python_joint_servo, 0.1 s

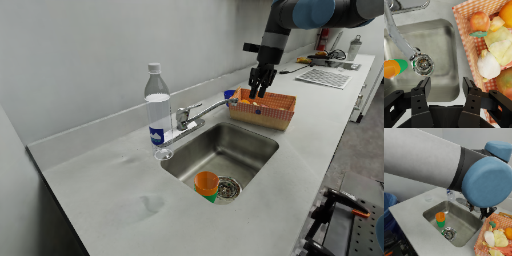R joints -218 -81 101 -108 -80 -32, 523 -185 311, 7 17 -98, -10 -98 -18, 50. Camera 250 449 552, 59 -63 -50, -73 -68 -1
arm.servo_j([-3.808, -1.407, 1.763, -1.880, -1.392, -0.563])
arm.gripper.move(0.050)

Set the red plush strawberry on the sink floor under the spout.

arm.servo_j([-3.848, -1.317, 1.708, -1.946, -1.308, -0.477])
